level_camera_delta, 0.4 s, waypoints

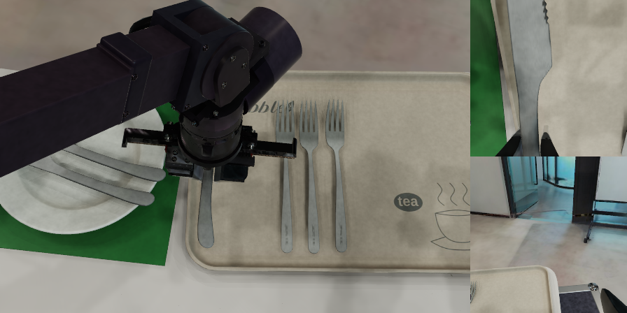R 298 450 171, 10 8 99, 99 4 -10, 88. L -29 616 290, -5 100 6, 100 6 -8, 13. Camera 678, 0 89 45, 100 0 0

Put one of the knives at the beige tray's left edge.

R500500500500500500500 L498521504503493502487
